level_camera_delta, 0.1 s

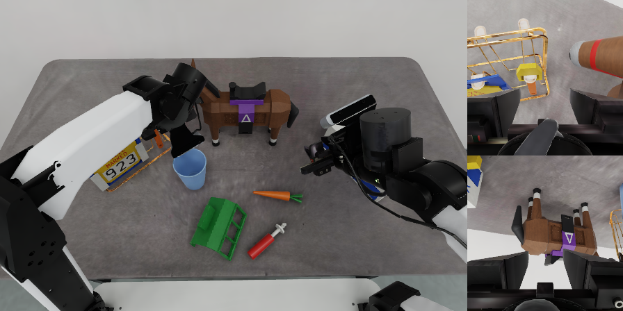R 170 464 311, -33 63 70, -91 -1 -42, 42. L -172 518 422, -33 78 54, 84 -2 54, 62. Camera 695, 0 85 52, 100 0 0

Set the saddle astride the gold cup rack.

R500500500500500500501 L561479500516527506491
